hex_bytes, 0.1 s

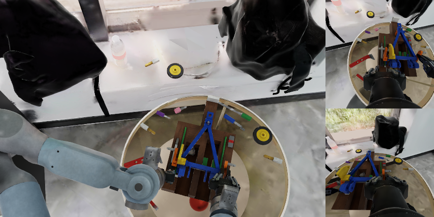R 206 1069 254, 19 66 73, 97 0 -25, 9. L 15 1077 243, 24 92 31, 96 -17 -23, 28. Camera 1232, 0 92 40, 100 0 0

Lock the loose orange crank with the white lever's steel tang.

800800800800800800FFF800806823800800800BDF
